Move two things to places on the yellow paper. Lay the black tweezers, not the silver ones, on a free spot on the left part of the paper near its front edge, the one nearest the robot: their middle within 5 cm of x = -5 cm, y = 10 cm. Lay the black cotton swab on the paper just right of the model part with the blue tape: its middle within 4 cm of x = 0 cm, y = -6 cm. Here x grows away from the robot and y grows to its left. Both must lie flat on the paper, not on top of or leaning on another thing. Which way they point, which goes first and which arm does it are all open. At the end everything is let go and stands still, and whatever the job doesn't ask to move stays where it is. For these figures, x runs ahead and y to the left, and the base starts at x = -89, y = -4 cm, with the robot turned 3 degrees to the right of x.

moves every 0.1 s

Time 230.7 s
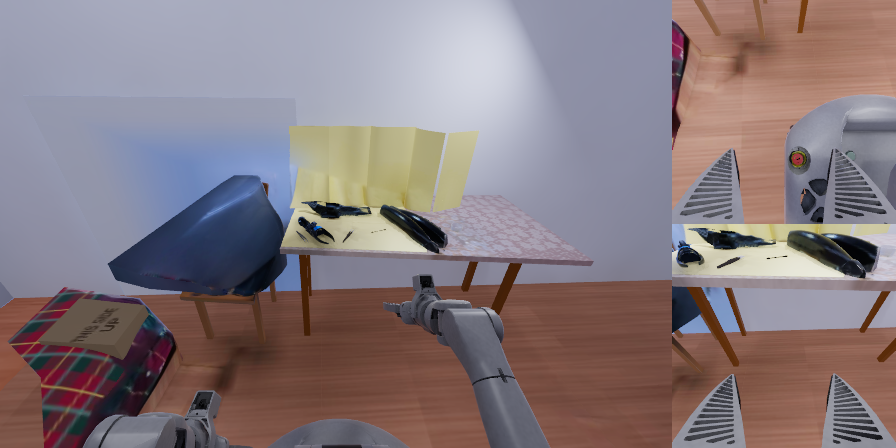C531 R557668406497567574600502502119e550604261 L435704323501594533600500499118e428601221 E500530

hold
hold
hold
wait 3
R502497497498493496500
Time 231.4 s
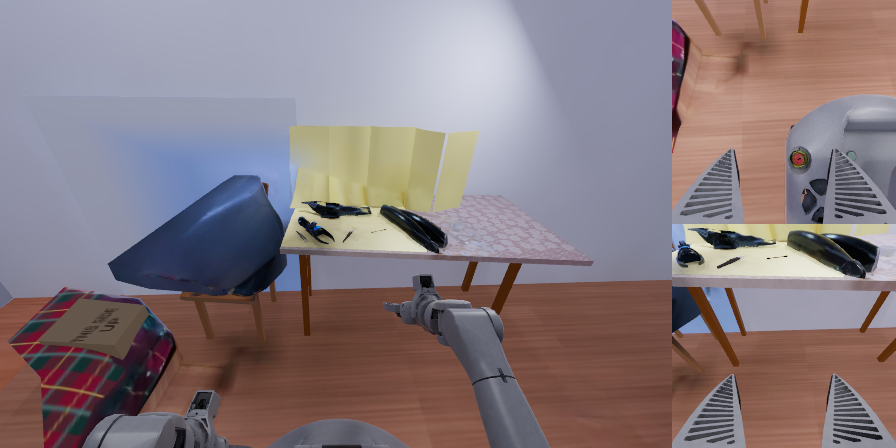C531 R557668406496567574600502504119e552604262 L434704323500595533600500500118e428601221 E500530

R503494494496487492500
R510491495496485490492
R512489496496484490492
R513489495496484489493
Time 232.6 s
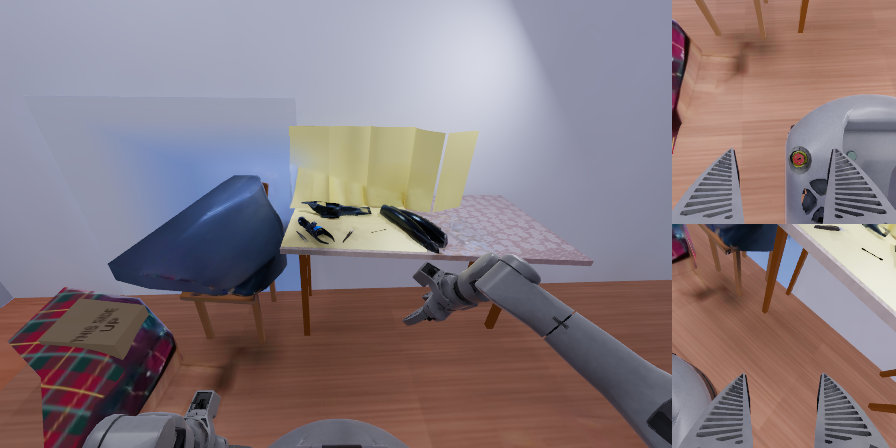C531 R563661394482585550569474568093e595593273 L434704323500595533600500500118e428601221 E500530

R514485499497485490500
R513485500497484490494
R514484501498484490500
R514484501498485490494
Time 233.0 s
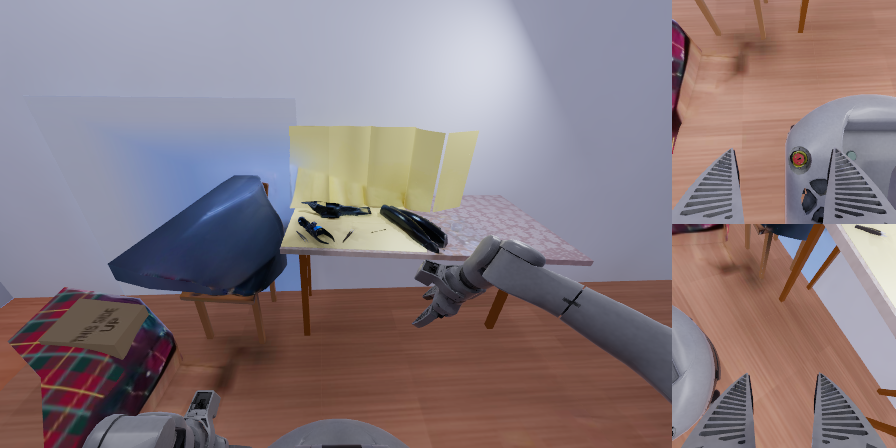C531 R566658391483590540547472583084e605583278 L434704323500595533600500500118e428601221 E500530

R513485500498485490500
R512484501498484490494
R511485500497484490500
R511485501497485490493
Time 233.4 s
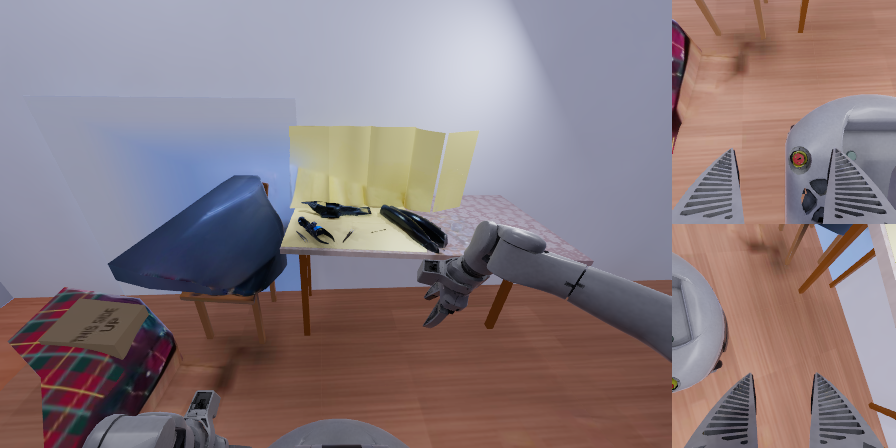C531 R569655387487594531523472593076e609576283 L434704323500595533600500500118e428601221 E500530

R511485500498485490495
R510485499498484491494
R509486498497484491500e509476513
R510487498497484490494e508474515
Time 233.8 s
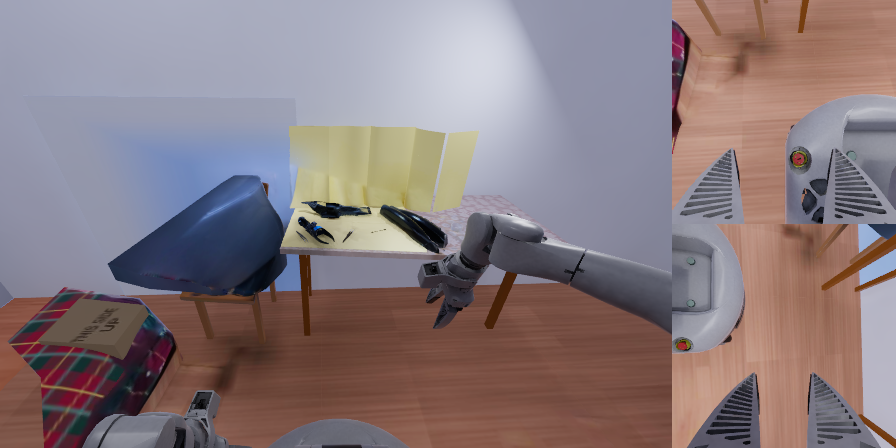C531 R572653383494597523497477597067e612569287 L434704323500595533600500500118e428601221 E500530

R511480503498485491500
R510482503498484491494
R509486499497484490500
R508488497497484490493e502479512
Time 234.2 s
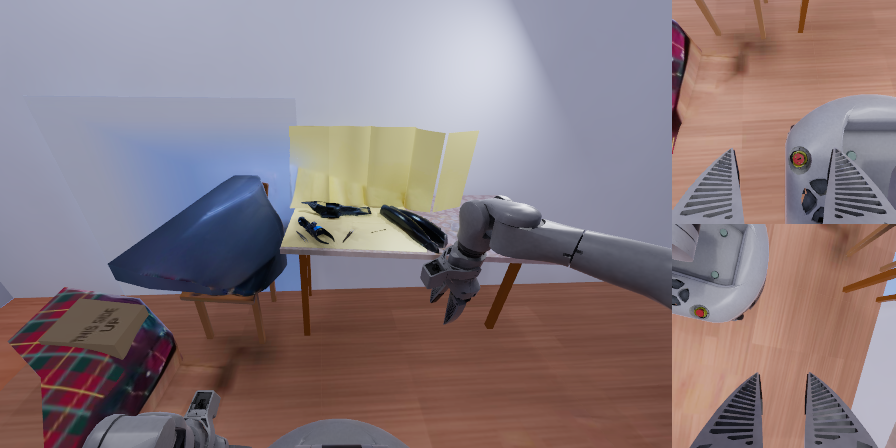C531 R576649381502599517472485595058e613563291 L434704323500595533600500500118e428601221 E500530

R507488497497484491495e503476512
R508480503498484491494
R509482501497484491500
R508483502498484491494
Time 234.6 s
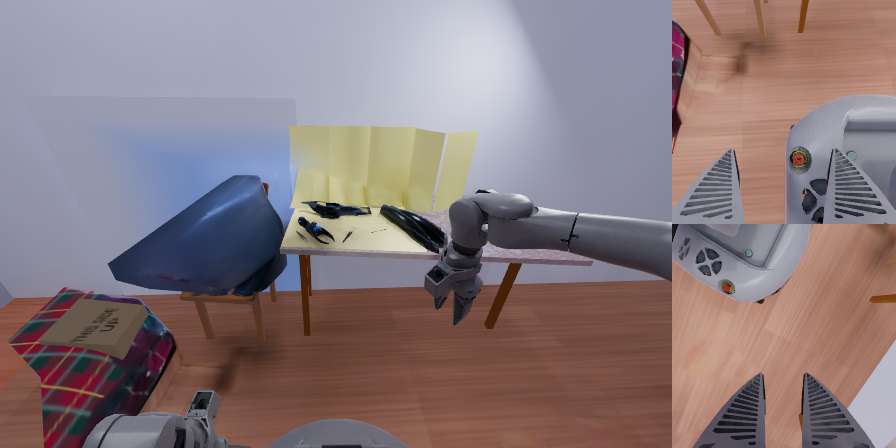C531 R579646378512599512449496586050e614554295 L434704323500595533600500500118e428601221 E500530

R507482502498484491500
R503485504499491495500e500477510
R499487508501497499500
R499493507
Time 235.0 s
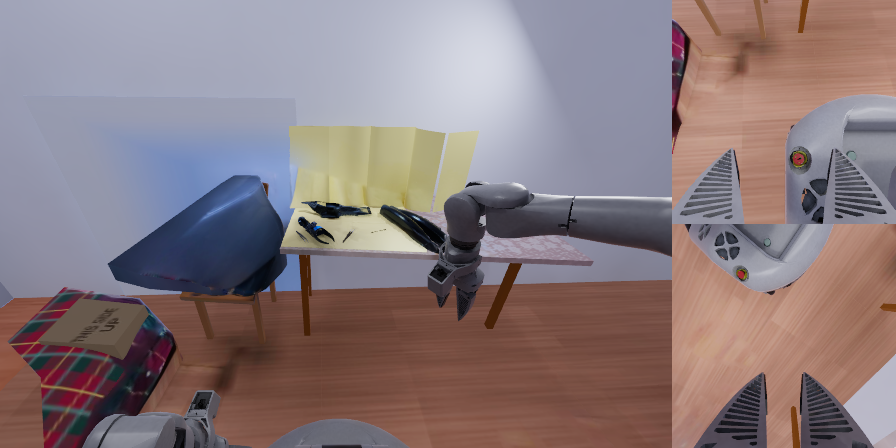C531 R580643378517598512440501580046e614547298 L434704323500595533600500500118e428601221 E500530

R500497502
R500498502
R500498502
hold
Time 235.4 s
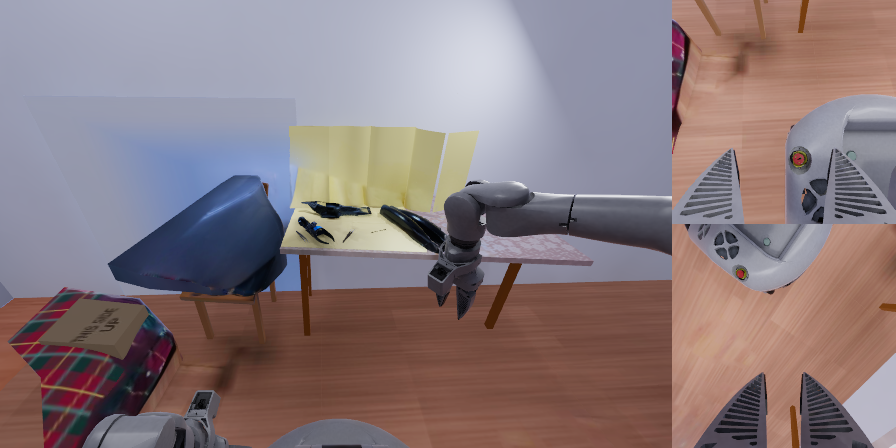C531 R580642378517598512440501580046e614547299 L434704323500595533600500500118e428601221 E500530

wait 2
B505500503
B510499507
B515499510
B519499511
B521498512
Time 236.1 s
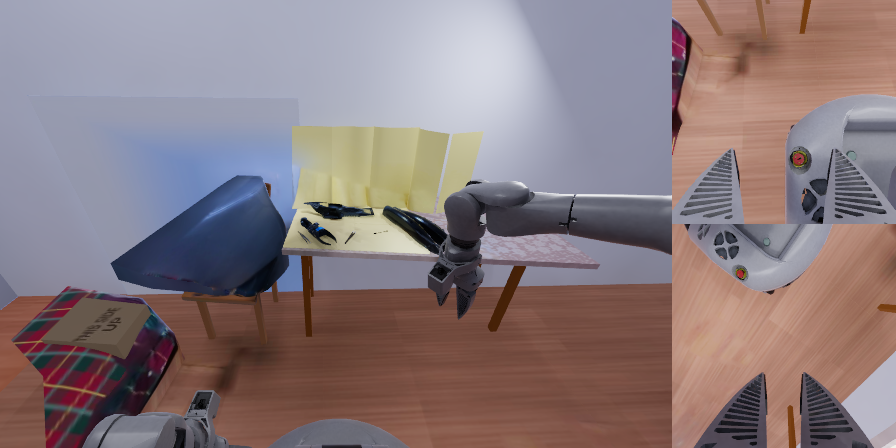C530 R577640383517598512439501579046e611544303 L432701326500595533600500500118e426599224 E500530

B521498512
B522497511
B522497511
B522497512
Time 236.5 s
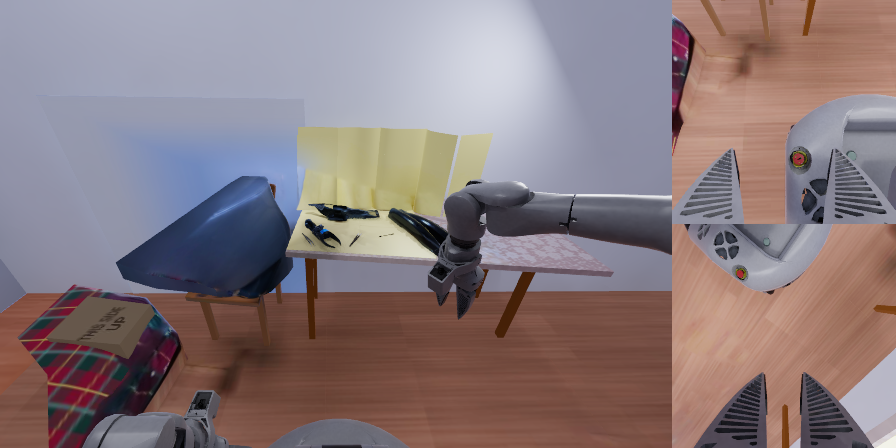C530 R581638382517598512440501580046e615542302 L435699326500595533600500500118e429597224 E500530

B522497512
B522497512
B522497512
B522497512
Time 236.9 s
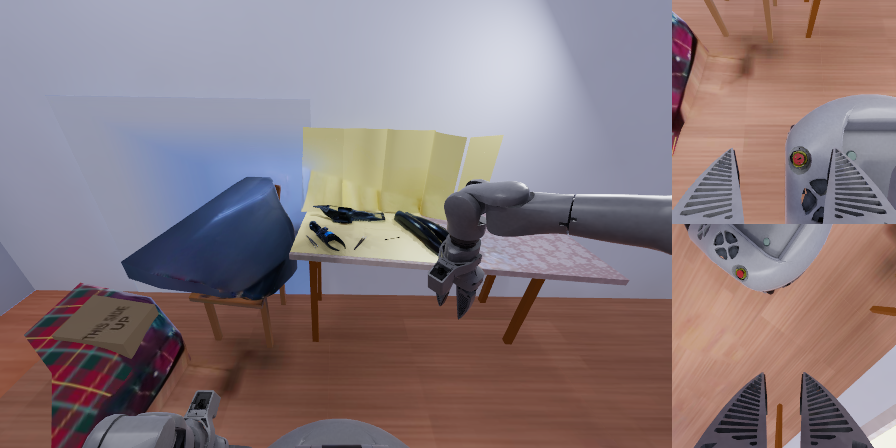C531 R580643380516598512438501578046e616548301 L436705321500595533600500502118e432602219 E500530

B522496512
B522496512
B522496512
B522497512
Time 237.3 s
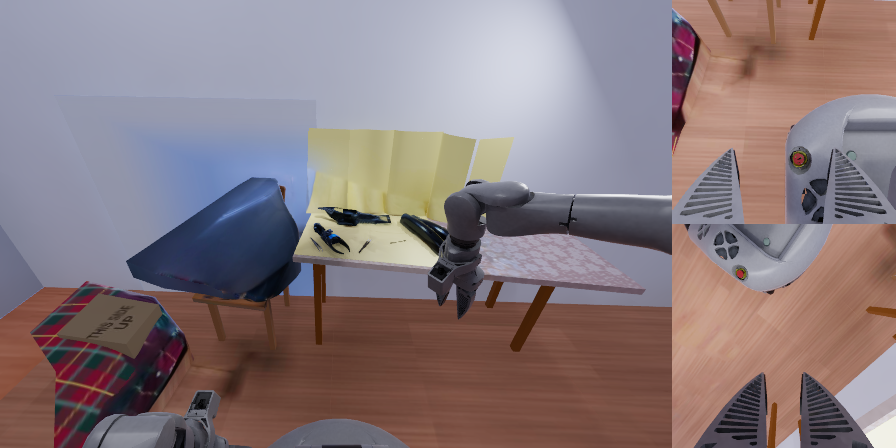C530 R582642379517598512439501579046e616546300 L436703323500595533600500500118e431601220 E500530

B522497512
B522497512
B522497512
B522497511
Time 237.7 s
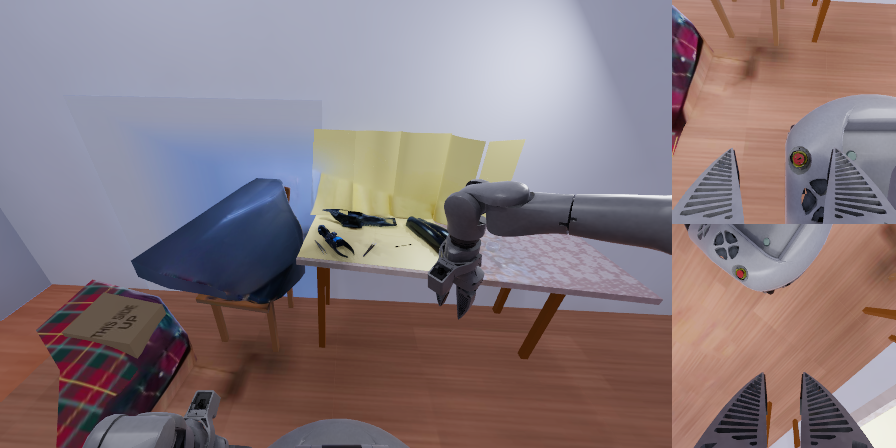C530 R579641382516598512438501578046e615546303 L435703322499595533600500502118e431601220 E500530

B522497511
B522497512
B522497512
B522497512
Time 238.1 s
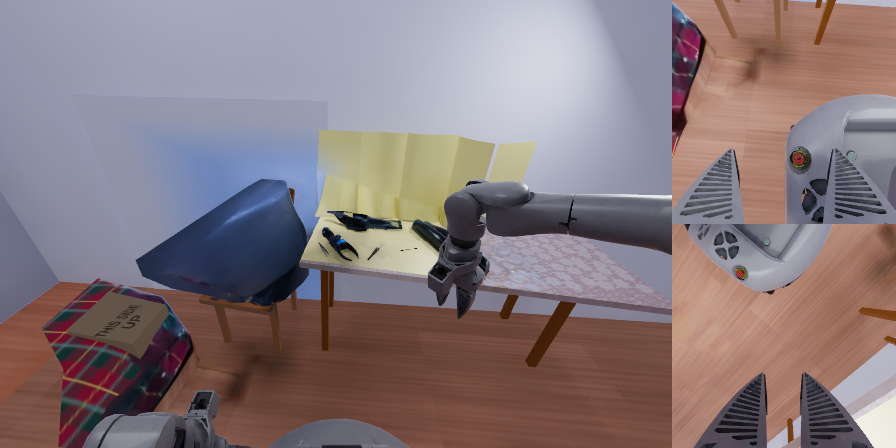C530 R582644379517598512439501579046e617549300 L437706321500595533600500501118e432603219 E500530

B522497512
B522498512
B522498512
B522498512
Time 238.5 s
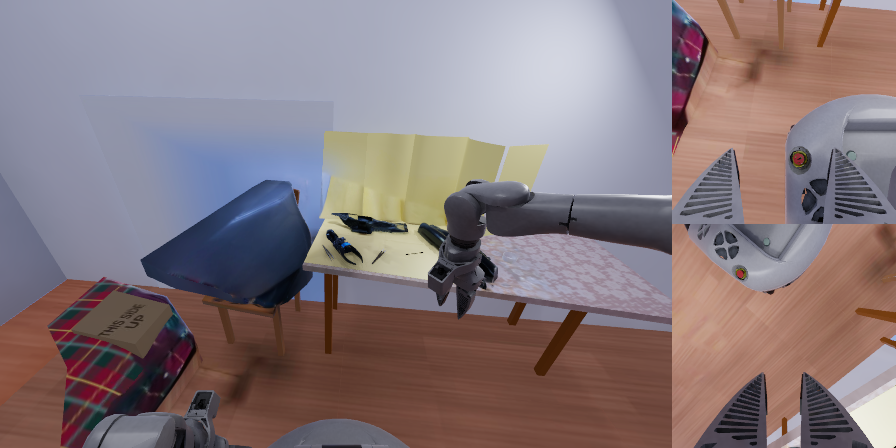C530 R581642381517598512439501579046e616546302 L436703323500595533600500501118e432601221 E500530

B522498512
B522499512
B523499512
B523499512
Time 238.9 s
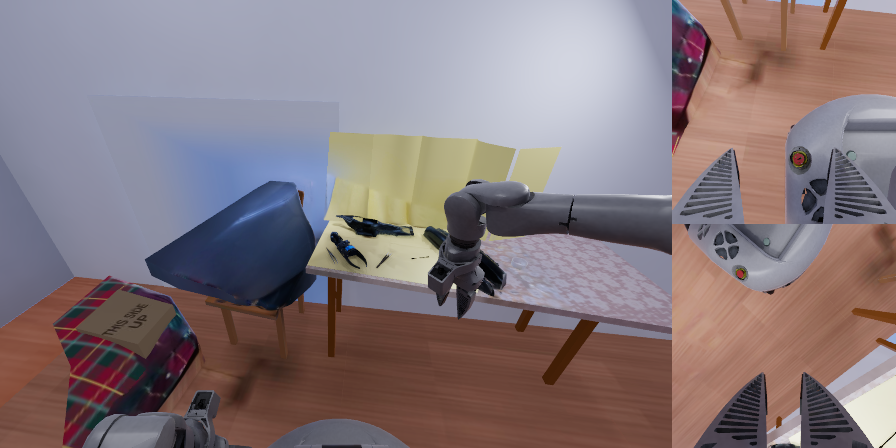C530 R581640381517598512439501579046e616544301 L436701323500595533600500501118e431599220 E500530

B523499512
B523499511
B522499511
B522499512
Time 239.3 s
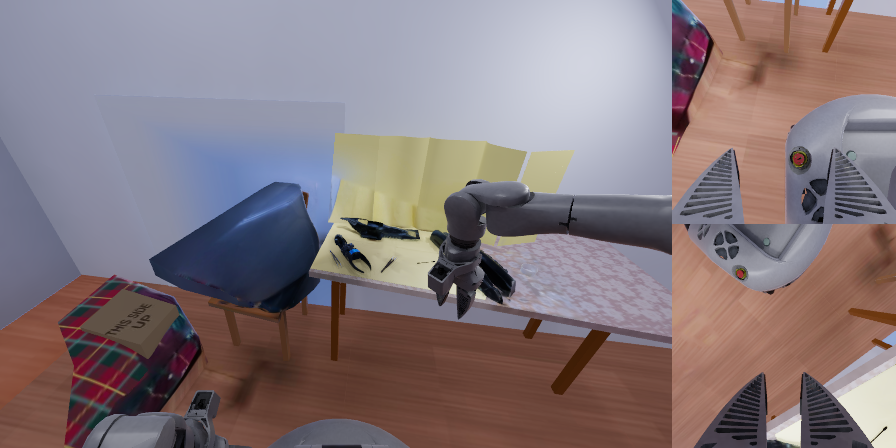C530 R579642381517598512438501579046e615546302 L435703323500595533600500502118e430601220 E500530

B522500512
B522500512
B522500512
B523499512
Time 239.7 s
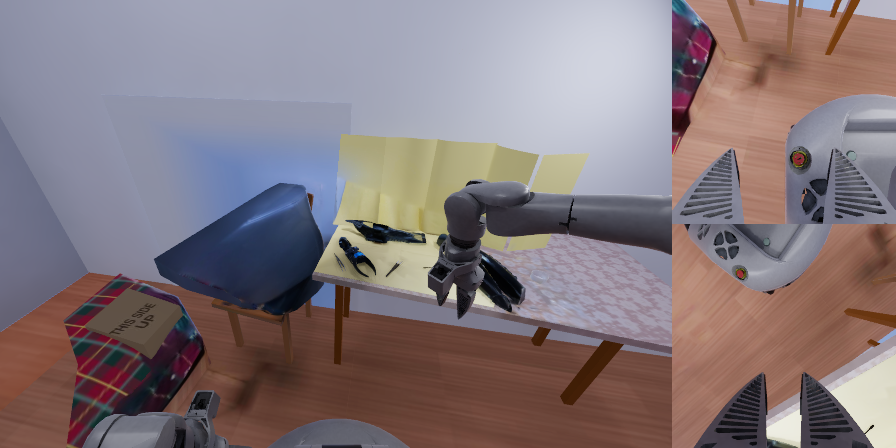C530 R582639382517598512438501579046e617544303 L437701324500595533600500502118e432599221 E500530

B523499512
B523499512
B523499512
B522499512
